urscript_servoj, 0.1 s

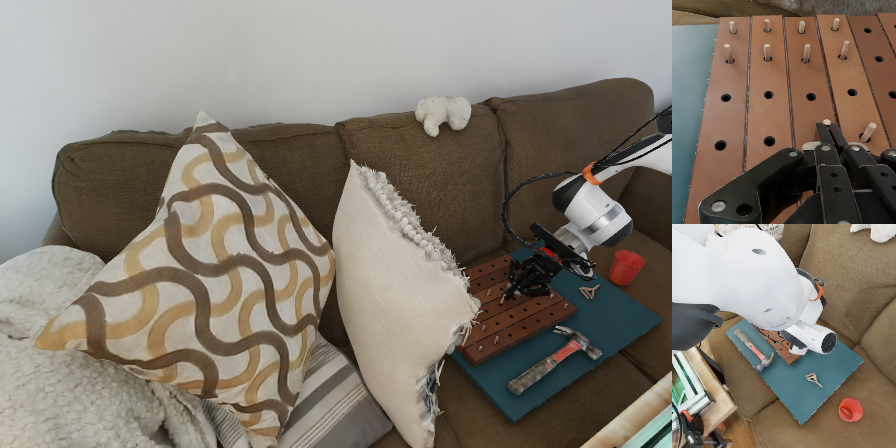R joints -50 74 24 -101 27 136 29, 472 -30 99, 1 81 -59, 100 0 1, 4. Camera 1 733 880, 70 -37 -60, -43 -90 5
servoj([-0.8670, 1.2898, 0.4250, -1.7633, 0.4654, 2.3696, 0.5077])
rq_move(244)

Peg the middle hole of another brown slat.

servoj([-0.8668, 1.2878, 0.4235, -1.7681, 0.4658, 2.3700, 0.5074])
rq_move(254)
